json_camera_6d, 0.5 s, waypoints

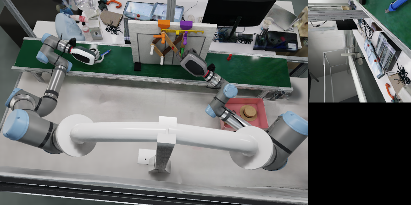R 181 -315 1416, -45 -47 76, -72 -31 -62, 47, tips -34 99 204, -32 160 205, -24 122 123, -46 121 109, -64 115 91. L -394 -354 1625, 46 -17 87, 73 63 -26, 33, tips 40 105 197, 36 153 198, 26 121 119, 47 120 105, 66 113 87. Camera 1623, 0 -40 -92
{"right": {"position": [0.181, -0.315, 1.416], "rotation": [-0.523, 0.829, 0.196, -0.720, -0.308, -0.621], "gripper": 0.047, "thumb": [-0.034, 0.099, 0.204], "index": [-0.032, 0.160, 0.205], "middle": [-0.024, 0.122, 0.123], "ring": [-0.046, 0.121, 0.109], "little": [-0.064, 0.115, 0.091]}, "left": {"position": [-0.394, -0.354, 1.625], "rotation": [0.506, -0.756, -0.415, 0.730, 0.632, -0.261], "gripper": 0.033, "thumb": [0.040, 0.105, 0.197], "index": [0.036, 0.153, 0.198], "middle": [0.026, 0.121, 0.119], "ring": [0.047, 0.120, 0.105], "little": [0.066, 0.113, 0.087]}}

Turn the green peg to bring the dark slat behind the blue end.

{"right": {"position": [0.181, -0.316, 1.416], "rotation": [-0.523, 0.831, 0.192, -0.721, -0.310, -0.619], "gripper": 0.000, "thumb": [-0.036, 0.114, 0.197], "index": [-0.034, 0.144, 0.197], "middle": [-0.024, 0.122, 0.123], "ring": [-0.046, 0.121, 0.109], "little": [-0.064, 0.115, 0.091]}, "left": {"position": [-0.388, -0.377, 1.661], "rotation": [0.507, -0.756, -0.414, 0.730, 0.632, -0.260], "gripper": 0.033, "thumb": [0.040, 0.105, 0.197], "index": [0.036, 0.153, 0.198], "middle": [0.026, 0.121, 0.119], "ring": [0.047, 0.120, 0.105], "little": [0.066, 0.113, 0.087]}}
